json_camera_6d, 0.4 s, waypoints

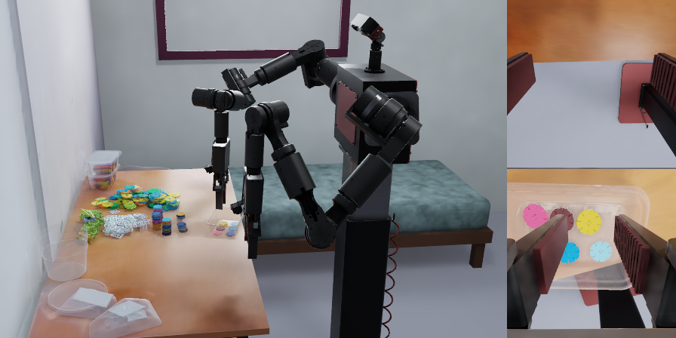R -112 115 1932, -3 94 35, 16 -34 93, 38. L -8 212 1487, -4 93 35, -10 -35 93, 86. Camera 855, 0 -94 -34
{"right": {"position": [-0.112, 0.115, 1.932], "rotation": [-0.986, -0.082, 0.142, 0.161, -0.341, 0.926], "gripper": 0.038}, "left": {"position": [-0.008, 0.212, 1.487], "rotation": [-0.994, 0.001, -0.109, -0.102, -0.355, 0.929], "gripper": 0.086}}

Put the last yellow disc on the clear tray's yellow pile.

{"right": {"position": [-0.116, 0.102, 1.929], "rotation": [-0.987, -0.079, 0.142, 0.161, -0.338, 0.927], "gripper": 0.038}, "left": {"position": [-0.008, 0.212, 1.487], "rotation": [-0.994, 0.002, -0.109, -0.103, -0.355, 0.929], "gripper": 0.086}}
